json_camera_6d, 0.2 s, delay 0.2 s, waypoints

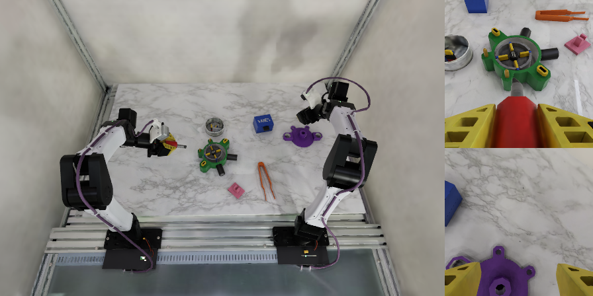R 354 -156 1025, -22 -16 96, 82 -56 10, 59. L -187 -12 926, 86 13 48, 15 85 -51, 30. Camera 943, 1 -51 -86
{"right": {"position": [0.354, -0.156, 1.025], "rotation": [-0.524, -0.813, -0.252, 0.822, -0.561, 0.100], "gripper": 0.059}, "left": {"position": [-0.187, -0.012, 0.926], "rotation": [0.479, -0.516, -0.710, 0.155, 0.846, -0.510], "gripper": 0.030}}

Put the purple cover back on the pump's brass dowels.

{"right": {"position": [0.387, -0.105, 1.022], "rotation": [-0.582, -0.787, -0.205, 0.702, -0.613, 0.362], "gripper": 0.060}, "left": {"position": [-0.187, -0.012, 0.926], "rotation": [0.482, -0.519, -0.706, 0.158, 0.844, -0.513], "gripper": 0.000}}
